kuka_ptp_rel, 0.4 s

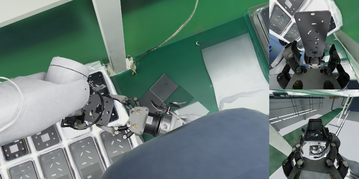R joints -109 -103 84 -97 54 44 28, 318 57 168, 61 79 0, -79 61 0, 81. L joints -29 -73 48 -102 -147 36 28, 355 102 176, 0 0 -100, 79 -61 0, 100. Camera 188 24 1068, 17 -7 -98, -38 -93 0

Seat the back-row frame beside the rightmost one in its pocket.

R: PTP_REL {A1 0.25, A2 1.46, A3 -1.01, A4 0.15, A5 1.24, A6 -1.40, A7 -0.46}
R: GRIP(40.4)
L: PTP_REL {A1 -0.06, A2 -0.06, A3 0.09, A4 0.00, A5 -0.02, A6 -0.06, A7 -0.10}
L: GRIP(100.2)
